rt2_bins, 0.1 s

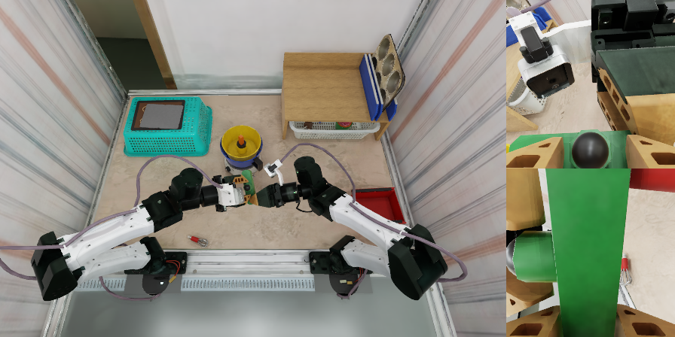R 153 -23 188, -7 96 -27, 48 -21 -85, 25. L 169 3 226, 33 -89 -32, -87 -15 -47, 34. Camera -168 -28 960, 48 1 -88, 0 -100 -1

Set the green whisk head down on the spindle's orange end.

0 128 128 128 128 128 128 255 128 128 128 128 128 128 162
